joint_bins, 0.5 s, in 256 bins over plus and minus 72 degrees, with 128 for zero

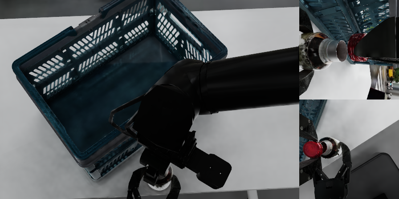R joints -91 -13 119 -94 50 -52 35, 329 -17 165, -1 1 -100, -84 54 1, 37. L joints 16 15 -44 -82 7 -9 21, 345 -25 46, 85 -36 -38, -39 -92 0, 65. Camera 155 15 976, 39 -2 -92, -5 -100 0

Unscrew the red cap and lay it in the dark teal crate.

121 100 115 108 82 160 165 0 128 128 128 128 128 128 128 67
